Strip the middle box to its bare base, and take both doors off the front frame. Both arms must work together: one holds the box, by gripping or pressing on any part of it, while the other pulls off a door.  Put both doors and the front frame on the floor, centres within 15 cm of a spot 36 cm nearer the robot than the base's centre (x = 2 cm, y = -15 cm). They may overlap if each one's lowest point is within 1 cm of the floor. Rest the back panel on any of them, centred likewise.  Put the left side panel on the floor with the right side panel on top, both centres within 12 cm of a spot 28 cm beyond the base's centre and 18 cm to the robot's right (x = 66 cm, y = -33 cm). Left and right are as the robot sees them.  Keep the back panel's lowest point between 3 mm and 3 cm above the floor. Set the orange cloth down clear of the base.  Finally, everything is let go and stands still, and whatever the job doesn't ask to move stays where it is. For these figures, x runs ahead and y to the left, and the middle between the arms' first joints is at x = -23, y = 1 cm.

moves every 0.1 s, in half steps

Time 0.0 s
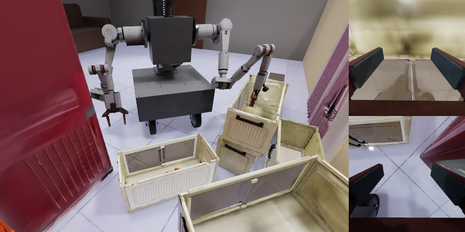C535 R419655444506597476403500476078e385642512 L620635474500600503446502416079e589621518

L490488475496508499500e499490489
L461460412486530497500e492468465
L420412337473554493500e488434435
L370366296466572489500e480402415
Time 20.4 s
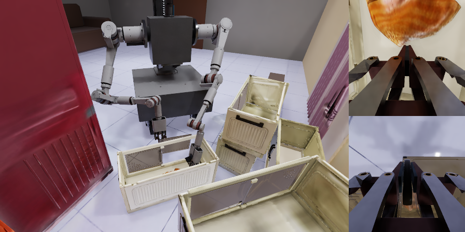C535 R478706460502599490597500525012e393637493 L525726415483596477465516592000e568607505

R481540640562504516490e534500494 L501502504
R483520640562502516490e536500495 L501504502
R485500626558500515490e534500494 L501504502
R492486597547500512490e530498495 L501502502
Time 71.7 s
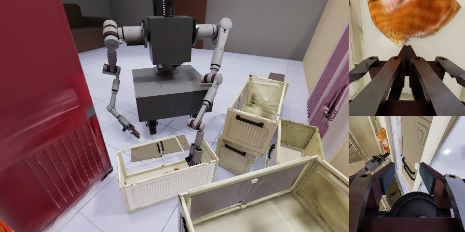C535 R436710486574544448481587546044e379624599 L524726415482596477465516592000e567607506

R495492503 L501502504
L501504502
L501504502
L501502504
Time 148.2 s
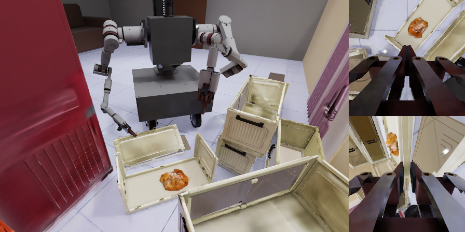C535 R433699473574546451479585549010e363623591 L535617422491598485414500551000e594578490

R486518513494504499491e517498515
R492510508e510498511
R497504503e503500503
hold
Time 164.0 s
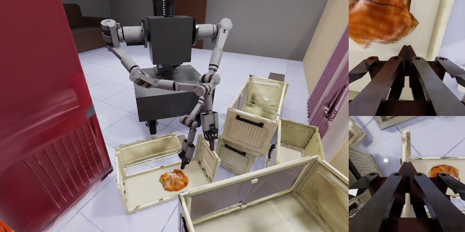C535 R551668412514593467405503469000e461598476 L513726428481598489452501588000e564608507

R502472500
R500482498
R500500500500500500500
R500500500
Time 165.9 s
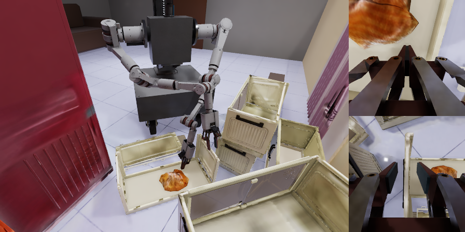C535 R552666412514594467406502466035e461597475 L513726428481598489452501588000e564608507

R503516497
R503514497
R500510498
R500510498e507508512
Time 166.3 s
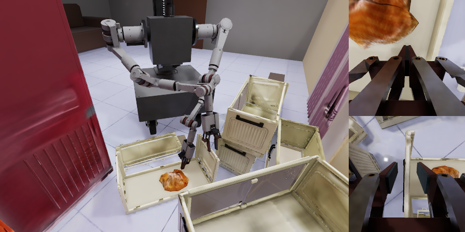C535 R552668411514593467406502466035e462597476 L513726428481598489452501588000e564608507

R500512498e507508514
R505510503
R502510500
R500508500
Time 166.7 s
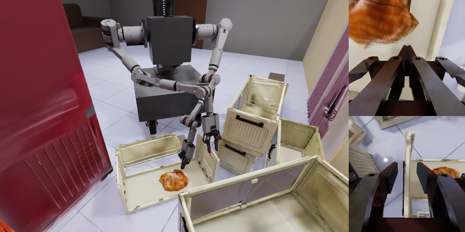C535 R552670410514593467406502466035e463597477 L513726428481598489452501588000e564608507

R500508500
R500506500
R500506500
R500504498
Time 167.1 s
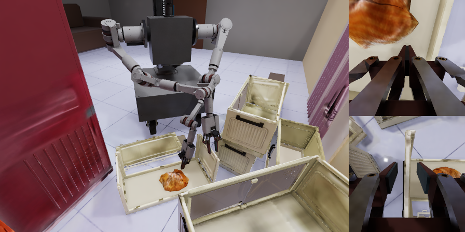C535 R552671410514593467406502466035e463597478 L513726428481598489452501588000e564608507

R500504500
R500504500
R500504500
R500506500
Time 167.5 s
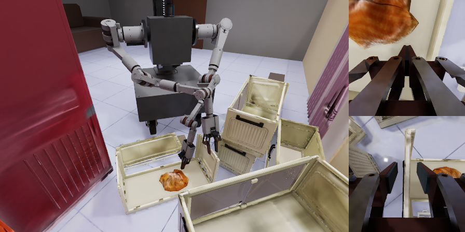C535 R552672410514593467406502466035e463598478 L513726428481598489452501588000e564608507

R500506500
R500504500
R500504500e505506512
R500506500e505506512
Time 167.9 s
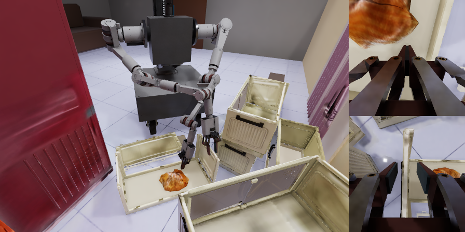C535 R552673410514593466406502466035e464598479 L513726428481598489452501588000e564608507

R503506505
R502502500 L501502502
R500504500
hold
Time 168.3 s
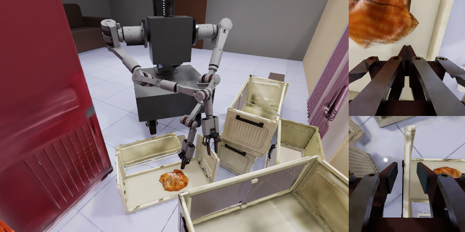C535 R552674410514593467406502466035e464598480 L513726428481598489452501588000e564608507

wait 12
R502504500e501500502
R502510500500502500500e503500503
R500512500e501500502
R500506500e500502502
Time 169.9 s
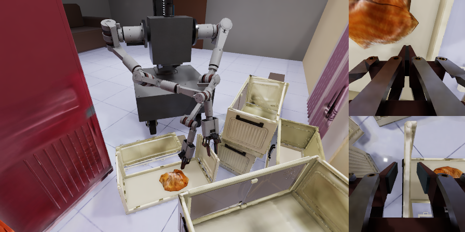C535 R552676410514593467406502467035e465598480 L513726428481598489452501588000e564608507

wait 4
L501502502
hold
L501502502
hold
R500500500500502498465
R500500500500502498465
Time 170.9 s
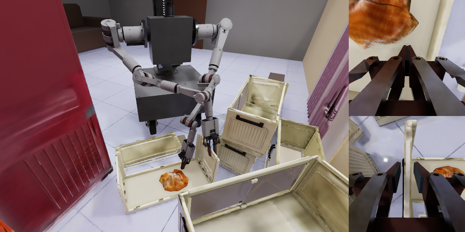C535 R553676411514593467406502467017e465598480 L513726428481598489452501588000e564608507

R500500500500500500477
R498500500500500500491
R500500500500500500490
R500500500500500500490
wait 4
R500496500
R500492500
R500490500
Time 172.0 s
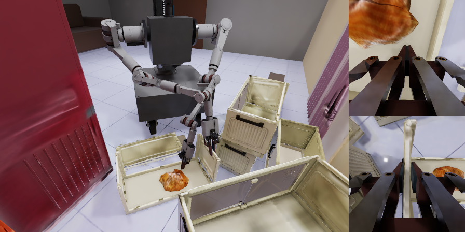C535 R553675411514593467406502467011e465599480 L513726428481598489452501588000e564608507

R500488498
R500486498
R500486500
R500492500
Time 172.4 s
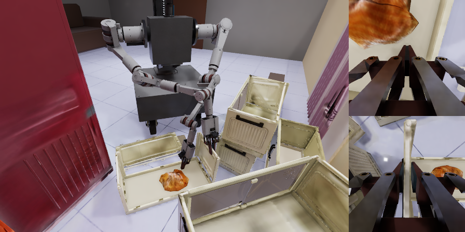C535 R552674411514594468406502467011e464599480 L513726428481598489452501588000e564608507

hold
hold
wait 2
R500482502e499498496
R499452504e494496490
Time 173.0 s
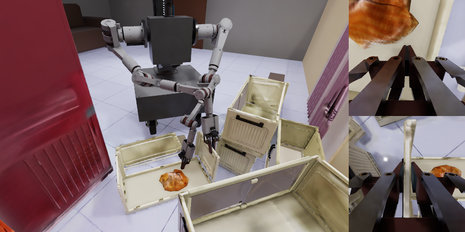C535 R552672412513594468406502467011e464599479 L513726428481598489452501588000e564608507

R497446503e493494488
R500470500e496498493
R500494498
hold
